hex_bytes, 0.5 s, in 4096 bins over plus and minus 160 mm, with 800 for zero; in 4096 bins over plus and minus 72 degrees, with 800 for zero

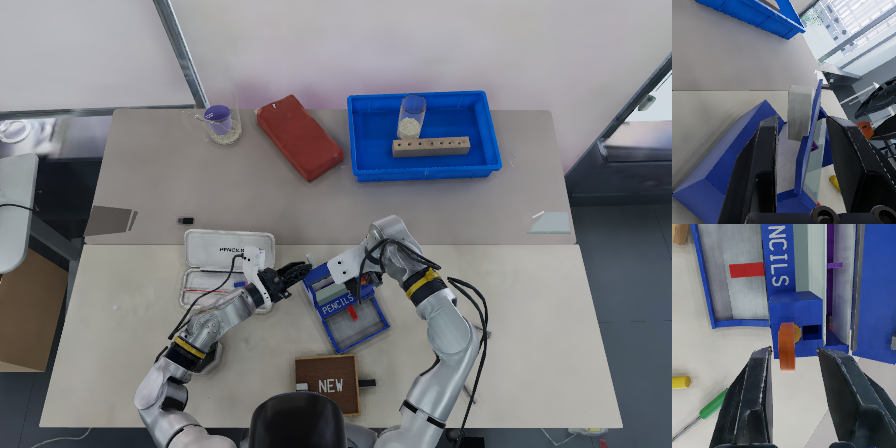R 60 889 299, -16 98 -7, -42 0 91, 24. L -67 897 323, 78 20 59, 52 -74 -43, 26. Camera 1039, 0 91 42, 100 0 0

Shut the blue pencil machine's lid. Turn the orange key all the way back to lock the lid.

7E57FA89E801803811B5580280F89A7FF801801ADA
